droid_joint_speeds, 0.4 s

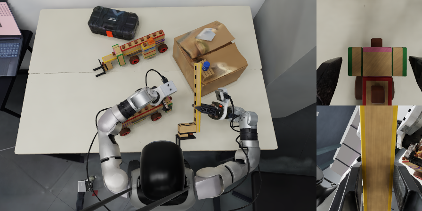R joints -37 -62 9 18 90 66 75, 273 -136 240, 12 95 29, 52 19 -83, 31. L joints -96 30 -61 20 -65 70 -20, 350 -25 119, 22 -46 -86, -91 -42 0, 81. Camera 14 3 1034, 32 0 -95, -2 -100 -1

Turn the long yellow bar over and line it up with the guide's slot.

[0.00, 0.00, 0.00, 0.00, 0.00, 0.00, 0.00, 1.00, -0.01, -0.02, -0.01, 0.03, 0.00, 0.00, -0.01, 0.50]
